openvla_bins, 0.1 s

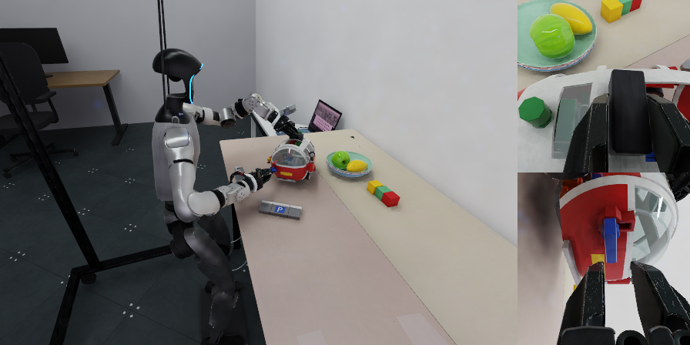R 37 3 936, 69 -36 63, 1 -87 -50, 18. L 149 -144 1016, 78 63 -4, -36 39 -85, 23. Camera 587, 0 -85 -53

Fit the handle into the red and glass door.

128 128 128 128 128 128 59 128 128 128 128 128 128 0
